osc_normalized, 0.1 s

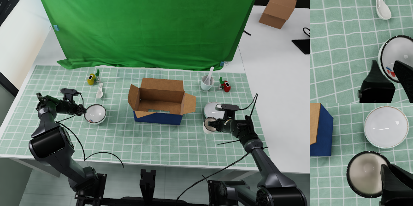R 278 -273 122, 44 5 -90, -2 -100 -7, 8. L 329 407 85, 39 -22 -89, -17 -97 16, 34. Camera -121 29 938, 52 1 -85, 6 -100 3

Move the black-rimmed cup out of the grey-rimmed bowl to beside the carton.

[-0.026, 0.013, -0.064, 0.000, 0.017, 0.003, 1.00, 0.000, 0.000, 0.000, 0.000, 0.000, 0.000, 0.31]
